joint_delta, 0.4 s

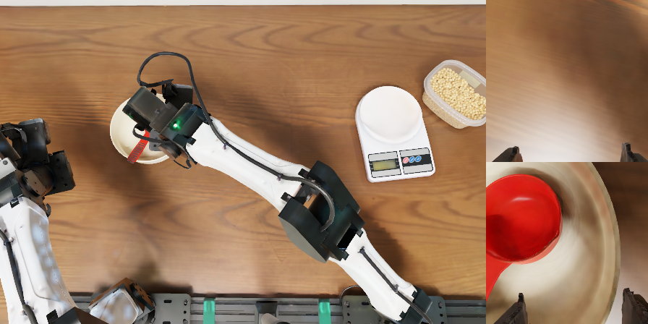R joints 54 139 123 -50 11 52, 362 196 91, 39 21 -89, 5 -98 -21, 41. L joints 35 70 51 -40 9 19, 261 409 163, 49 17 -86, 26 -96 -4, 43. Camera 27 36 894, 32 1 -95, 1 -100 -1

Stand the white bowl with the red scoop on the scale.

R471508451570485473496 L500500500500500500501
